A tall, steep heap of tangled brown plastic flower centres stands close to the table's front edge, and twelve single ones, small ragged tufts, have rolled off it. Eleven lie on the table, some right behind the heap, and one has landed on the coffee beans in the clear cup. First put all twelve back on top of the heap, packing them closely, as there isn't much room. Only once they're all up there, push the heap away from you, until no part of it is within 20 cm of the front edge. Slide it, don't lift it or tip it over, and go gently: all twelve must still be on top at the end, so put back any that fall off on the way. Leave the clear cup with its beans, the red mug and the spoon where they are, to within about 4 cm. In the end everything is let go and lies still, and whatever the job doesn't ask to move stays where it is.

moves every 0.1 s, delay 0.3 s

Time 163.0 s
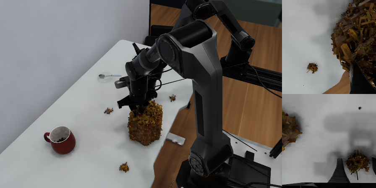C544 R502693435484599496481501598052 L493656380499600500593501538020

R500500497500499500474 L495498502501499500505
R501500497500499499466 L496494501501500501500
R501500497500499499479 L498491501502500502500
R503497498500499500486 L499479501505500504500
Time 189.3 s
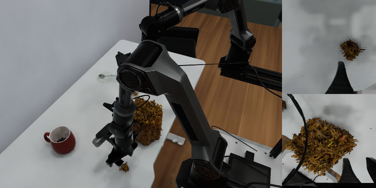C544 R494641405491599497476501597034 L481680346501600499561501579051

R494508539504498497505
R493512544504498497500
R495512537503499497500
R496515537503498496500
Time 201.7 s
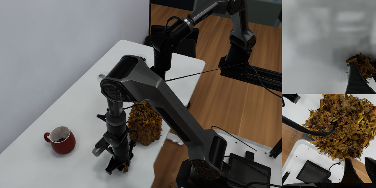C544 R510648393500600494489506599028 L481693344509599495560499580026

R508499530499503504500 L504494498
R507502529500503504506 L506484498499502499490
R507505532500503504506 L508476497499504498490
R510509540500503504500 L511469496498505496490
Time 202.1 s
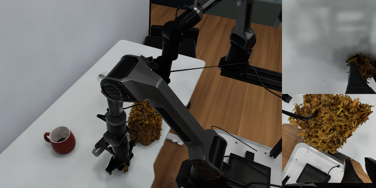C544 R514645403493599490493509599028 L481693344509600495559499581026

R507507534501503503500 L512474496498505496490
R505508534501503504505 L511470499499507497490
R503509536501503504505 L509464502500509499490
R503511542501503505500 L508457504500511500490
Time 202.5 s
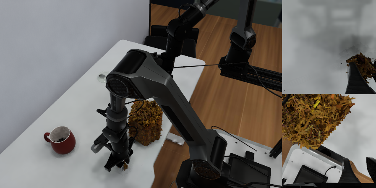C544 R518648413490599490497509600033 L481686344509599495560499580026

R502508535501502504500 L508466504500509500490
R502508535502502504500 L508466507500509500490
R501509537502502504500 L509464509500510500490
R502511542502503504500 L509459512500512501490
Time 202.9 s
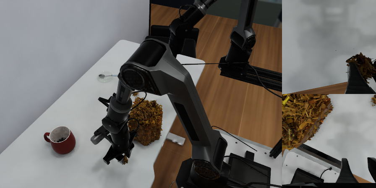C544 R520653424487599491502509600037 L481675345508600495566499575026

R501508534502502504500 L508467510500510501490
R501508534502502504508 L506468514500509501490
R500509537503502504508 L506467519501509501490
R501512543503503503500 L506462524501511501490
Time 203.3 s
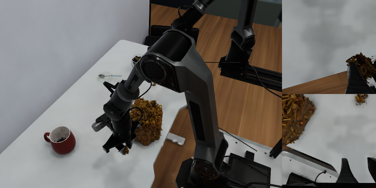C544 R521657435484599493506508599037 L483664348506600495573499569026

R501509534503502502500 L506470519500509501490
R502512535503502501500 L506473523500508501490
R503514537503502501500 L507474528500508501490
R504516543503503500500 L507471534501509502490
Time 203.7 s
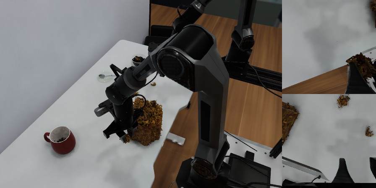C544 R520660447480598495511507599045 L484654354505600495579499562026

R504513534503502500500 L506476527501507502490
R504513534503501500508 L507481528501506501490
R504514537503501500508 L508485533501506501490
R505516542503502500500 L509486540501507501490
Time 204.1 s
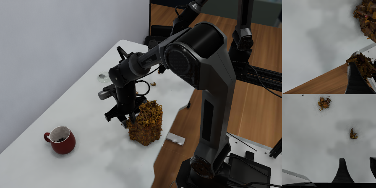C544 R521664458479598498515505599045 L486647363503600496584500554026

R505512533503502500500 L508490531500506501490
R505512533502502499500 L509498529500506500490
R506513534502501499500 L509503529499506500490
R505514536503501499500 L509506530499506500490
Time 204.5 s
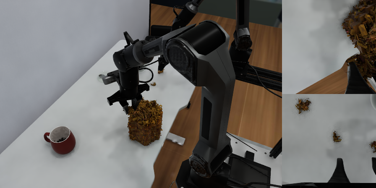C544 R521668470479598501519503598052 L487642375501600497588500547026

R502511532503502501500 L509505528500506500490
R499506522 L506503517500504500490
R499507516501500500500 L505503512
R499509513 L504503509500502500490
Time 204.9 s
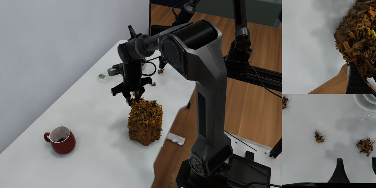C544 R524673480481598503522501598052 L489643384501600498591500542026

R499510512 L504504509
R500509511500500499500 L503503508500502500490
R499507510 L503503508
R498506509 L503502508500502501490
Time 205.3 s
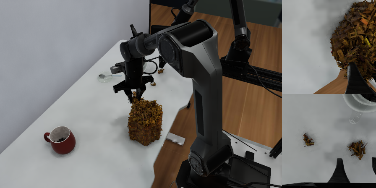C544 R524676484481598504522500598052 L490645388501600497592500539026

R499506508500501499500 L503502508
R499506508 L503501508
R499505507 L501501508501502501490
R500503506 L501500506
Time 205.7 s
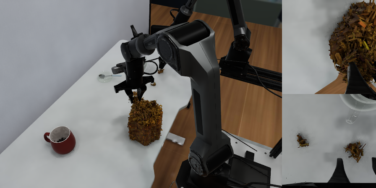C544 R524679487483598503522500598052 L491646389502600496593500538026

R500501504 L500499505
R499499504 L500498504
R498499503 L500498504
R499499503 L501498504
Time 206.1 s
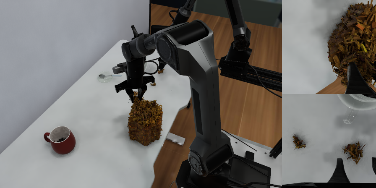C544 R525681488484599503523501597052 L492647390502600496593500537026

R499499503 L501499503
R499499503 L500499502
R499499502
hold
hold
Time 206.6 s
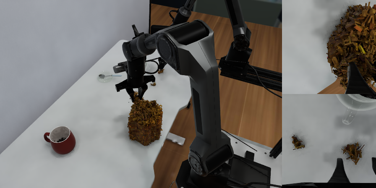C544 R524681488483599503523501597052 L492647391501600497593500536026

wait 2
R500509500500500498500 L498506499499500499490
R501519501499500496500 L497513498497500498490
R502526501498501495500 L497519498496500497490
R504529500497501495500 L497522498495499497490
R503525499498501496500 L498519498496499497490
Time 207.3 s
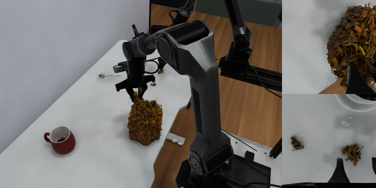C544 R524682489484599504523500597052 L492647392501600497593500536026

R502521499498500496500 L498515498497499498490
R500514499 L498510498498499498490
R500509499 L498506498
R501506498 L498504498499499499509
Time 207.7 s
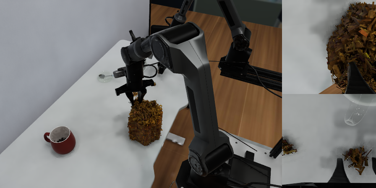C544 R525691489489599501523501597052 L492654392504600492593499536026

R502504498 L498502497
R502503498499501499472 L498502497499499500514
R501501498500501499472 L498501497499499500505
R501501498500501499466 L500497497
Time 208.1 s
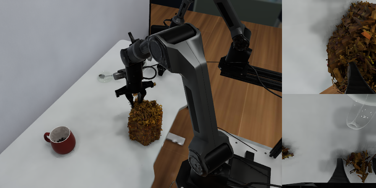C544 R525694489490600501523501597052 L491655392505599491593499536026

R502501498499501499480 L501494497501500500500
R503497497499500500486 L501482499504500502500
R504494497500500500486 L501470500507500504500
R504480490499501498486 L496466494507498504500
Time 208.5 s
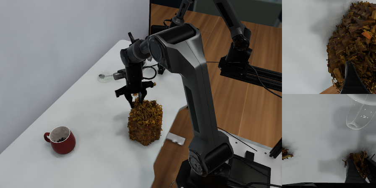C544 R525694489491600501524501597022 L491655392505599491593499536032

R504465484498502496490 L492468488507496504500
R497459478498503497490 L486479478505492503500
R492461475499503498490 L481487471503490502500
R487465474499503500490 L479493468502489501500
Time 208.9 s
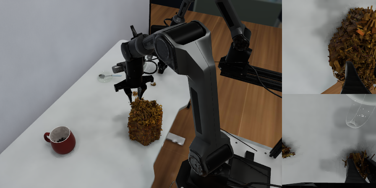C544 R524691489490600501524502597021 L490647392500600498593500536031

R487473481 L484495474501491500500
R485473479500503502490 L485498473501492500506
R484473475500504502490 L485500471500491500506
R482470471500505502490 L484501468500490499500
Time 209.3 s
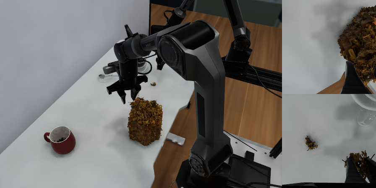C544 R521680481492600499527503596021 L484642384498600501589501546031

R486475476500504502490 L488501474500491499500
R489476475500504501490 L488502474500491499500
R490476471500503500490 L489503473500491499500
R489474467500504500490 L488503470500490499500
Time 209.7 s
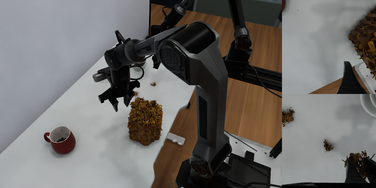C544 R516672473489599500531504595021 L478642375497600501584502555037

R491478473 L491502476501492499500
R492479472500503500490 L492503478501492499506
R493478469500503500490 L493503477501492499506
R492475465500504500490 L492504475500491499500
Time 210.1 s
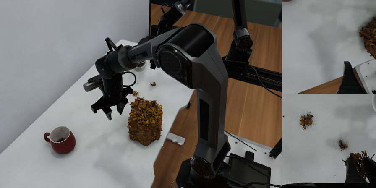C544 R512666464489599500534504594021 L473643367498600500578502563037

R494479471500503500490 L495503480500493499500
R496480471500504500490 L495502481500493499500
R497480469500504500490 L495503480501493499500
R496478464500505500490 L494504478501493499500
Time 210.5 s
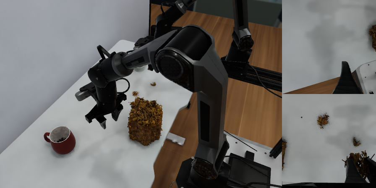C544 R508660454489599499537505593021 L469644359498600500572502569042

R497481471 L497503482500494499500
R498481470500503501490 L497503484500494499507
R499481467500503501490 L498503484500494498507
R498480462500504501490 L497503482500494498500
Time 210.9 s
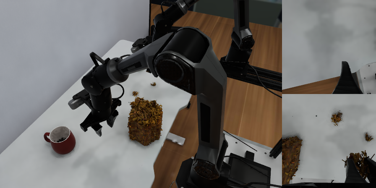C544 R506655443489599499541505591021 L466644353498600499567502574042

R499483470501503500490 L498503485500495498500
R500485470501504500490 L499504487501495498500
R501487467501504500490 L499504488501495498500
R501488462501505500490 L499505488500495498500
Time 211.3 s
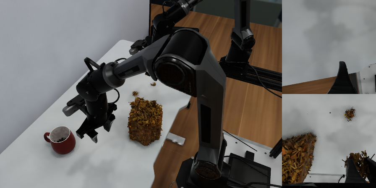C544 R505650432488599499543507590021 L464645348498600499562502578048

R502492470501503499490 L499505490500496498500
R502495470501504499490 L499504492500497499500
R502497467501504499490 L499503492501497499500
R501497463501505499490 L498503492501497499500
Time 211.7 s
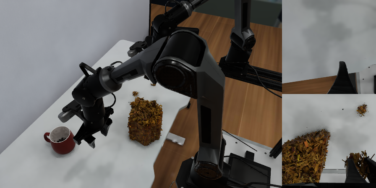C544 R504645420486599499547508588021 L462645344499600499559501581048

R502498470501504499490 L499503493501497499500
R502501475501503499490 L499502496
R501503480502503499490 L500502498
R499504483502503499490 L500502499
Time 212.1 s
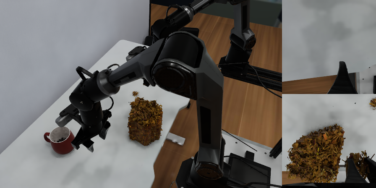C544 R503644408485599498550509586021 L461646341499600499557501582048

R500504486502503499490 L500501499501498500500
R501504489
R501503491 L500501500
R501502493
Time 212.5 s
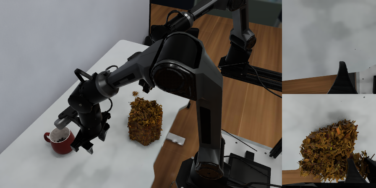C544 R502645400486599498552509585021 L461646340500600499556501583048

R501501494 L501501500
R501501494502501500490 L501501500
R501501494 L501501499
R501501496
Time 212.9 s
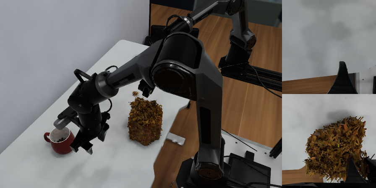C544 R502647396486599498553509584021 L461646340499600499555501583048

hold
R502500501
R502499503
R502499503
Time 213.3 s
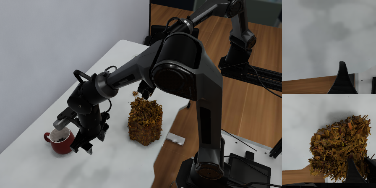C544 R502647394486599498554509584021 L460646340499600500554501584048

R501499502
R501499501
hold
hold
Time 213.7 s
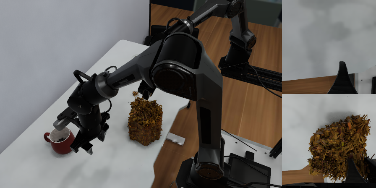C544 R502647394486599500554508584021 L461646340499600500554501584048

hold
R500507500500504499490
R500513499500508498490
R500519499501507497490
R500522500502504497490
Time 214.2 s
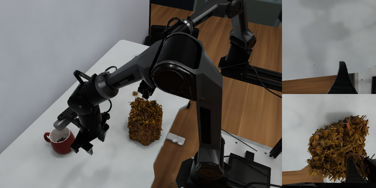C544 R502647395486599500554507584021 L461646340500600500554500584048

R500519500502501497490
R500515500
R499509499
R499505499
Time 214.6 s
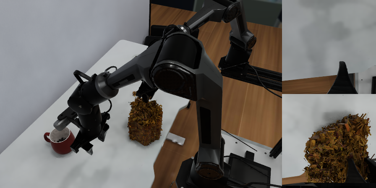C544 R502653395489599503560504580021 L461646340500600500554500584048

R499503499500500500509
R498501499
R499501499500500500514
R499501499500500500505
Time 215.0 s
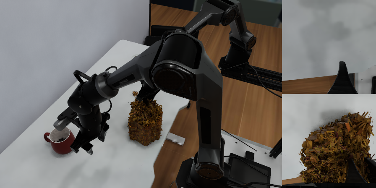C544 R503656395491599504560502580021 L461646340500600500555500584048

R501497500
R502493501
R503482501498500502500
R503470500497500505500
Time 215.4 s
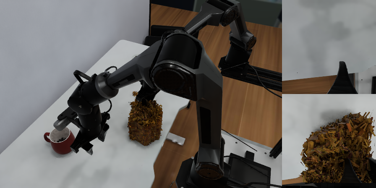C544 R502656394490599504560503580029 L461646340500600500555500584048

R500464507496498506500
R497465514496497507500
R496476528498494505504
R495484539499491504500
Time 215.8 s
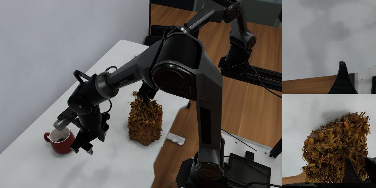C544 R503651395489599503560505580027 L461646340500600500555500584048

R495491542500490503500
R498497543501489502507
R501502542502489501506
R503505543503488500500
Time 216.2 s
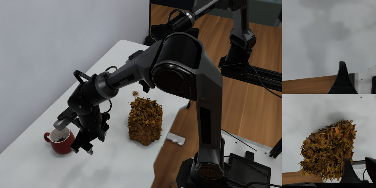C544 R503643403485599500555508583030 L461646340500600500555500584048

R502504533502491500500
R502506533501491500506
R503509536501490500506
R503513540502488500500
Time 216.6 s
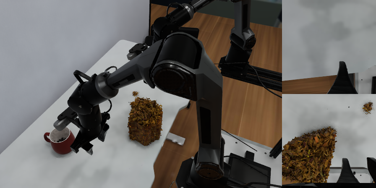C544 R504645416486599501545506589036 L461646340500600500555500584048

R502510531501491501500
R503511530501491501506
R504514532501490501506
R505517537501488501500
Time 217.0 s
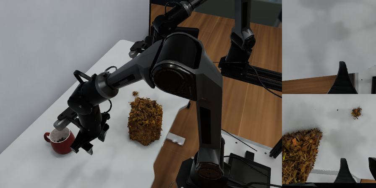C544 R505649428488599502536503593041 L461646340500600500555500584048

R504514530501490501500
R504515528501490501506
R504518529501489501506
R505523533501488500500
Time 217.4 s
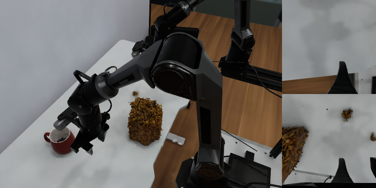C544 R507654438489599502526501597046 L461646340500600500555500584048

R505520527501490500500
R506524526501490499500
R506528527501489499500
R506531529501489499500
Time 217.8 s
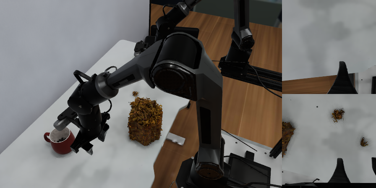C544 R509659448489599501515500599051 L461646340500600500555500584048

R506527524501491500500
R505524518500493499500
R503522513500494499500
R502521510500495499500
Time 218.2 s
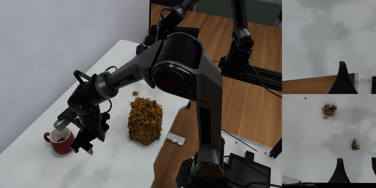C544 R511668456490600501503499600051 L461646340500600500555500584048

R502519508500496499500
R501516507
R501512507
R500510506500498500500
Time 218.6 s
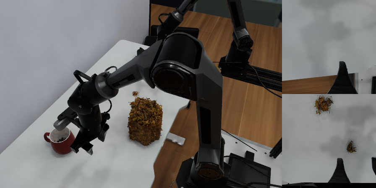C544 R512675460492600501497499600051 L461646340500600500555500584048

R500509506
R500509506
R498509506500498500500
R498506505
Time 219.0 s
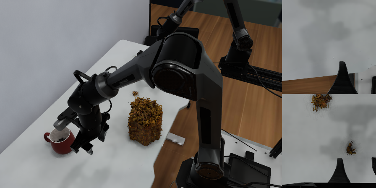C544 R513678461494600501495499600051 L461646340500600500555500584048

R498503504
R497501503
R497500503
R497500502
